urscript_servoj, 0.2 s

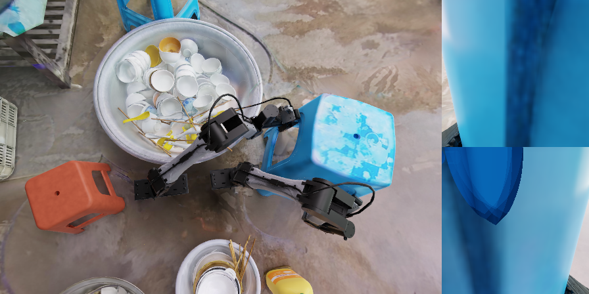R joints -126 135 56 60 -70 -26, -129 -599 285, 56 -82 -13, -81 -58 13, 46. L joints -65 152 91 52 20 9, 225 -466 288, 8 -99 -13, -99 -7 -9, 45. Camera -105 -18 1129, 27 -10 -96, -14 -99 6
servoj([-2.1975, 2.3601, 0.9724, 1.0517, -1.2194, -0.4520]) # right
rq_move(131) # right
servoj([-1.1342, 2.6458, 1.5941, 0.9139, 0.3436, 0.1519]) # left
rq_move(132) # left

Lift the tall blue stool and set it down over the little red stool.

servoj([-2.2036, 2.1355, 0.9869, 1.0014, -1.3287, -0.4535]) # right
rq_move(242) # right
servoj([-1.1300, 2.5153, 1.5889, 0.9368, 0.3697, 0.1592]) # left
rq_move(248) # left
